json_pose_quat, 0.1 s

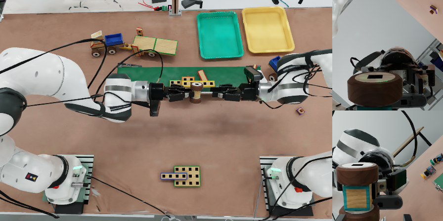R 313 -161 251, 1 100 0, 71 0 -71, 54. L 302 -66 274, -5 -100 2, 73 -5 -68, 31. Camera -22 4 1024, 31 4 -95, 1 -100 -4
{"right": {"position": [0.313, -0.161, 0.251], "rotation": [0.654, -0.653, -0.267, -0.272], "gripper": 0.054}, "left": {"position": [0.302, -0.066, 0.274], "rotation": [0.267, 0.294, 0.636, -0.661], "gripper": 0.031}}

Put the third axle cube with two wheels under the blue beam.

{"right": {"position": [0.313, -0.160, 0.252], "rotation": [0.654, -0.653, -0.269, -0.271]}, "left": {"position": [0.315, -0.068, 0.252], "rotation": [0.268, 0.272, 0.652, -0.655], "gripper": 0.000}}
